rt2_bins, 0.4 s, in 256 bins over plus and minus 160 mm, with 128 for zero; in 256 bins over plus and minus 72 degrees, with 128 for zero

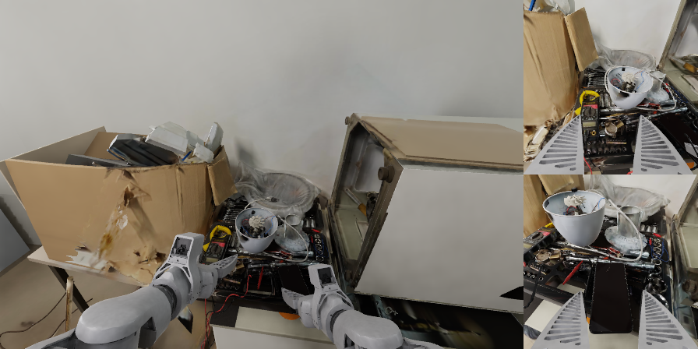R 430 -87 55, 72 15 -67, 20 -98 0, 95. L 450 151 170, 83 -18 -53, -21 -98 0, 91. Base. Camera 46 31 644, 88 0 -48, 0 -100 1

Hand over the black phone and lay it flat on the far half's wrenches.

0 130 130 119 127 131 128 54 128 128 128 128 128 128 60 128 128 128
